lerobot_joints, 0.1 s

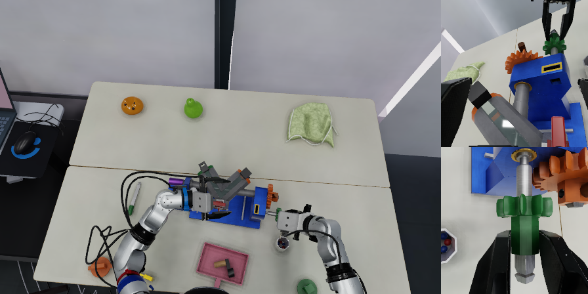R joints -47 -79 30 0 22 10 61, 321 -204 148, 42 46 -78, 90 -11 42, 20. L joints -66 42 -29 8 -31 9 -55, 340 -23 239, 19 -95 -24, -88 -6 -47, 81. Camera 39 -18 1109, 47 3 -88, 6 -100 0
{"right_j1.pos": -46.8, "right_j2.pos": -78.8, "right_j3.pos": 29.8, "right_j4.pos": -0.3, "right_j5.pos": 21.6, "right_j6.pos": 9.8, "right_j7.pos": 60.8, "right_grip.pos": 24, "left_j1.pos": -65.8, "left_j2.pos": 42.4, "left_j3.pos": -29.1, "left_j4.pos": 7.7, "left_j5.pos": -30.7, "left_j6.pos": 8.9, "left_j7.pos": -55.1, "left_grip.pos": 99}

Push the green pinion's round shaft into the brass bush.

{"right_j1.pos": -47.9, "right_j2.pos": -77.7, "right_j3.pos": 30.5, "right_j4.pos": -2.6, "right_j5.pos": 21.0, "right_j6.pos": 12.0, "right_j7.pos": 60.2, "right_grip.pos": 0, "left_j1.pos": -65.8, "left_j2.pos": 42.4, "left_j3.pos": -29.1, "left_j4.pos": 7.7, "left_j5.pos": -30.7, "left_j6.pos": 8.9, "left_j7.pos": -55.1, "left_grip.pos": 100}
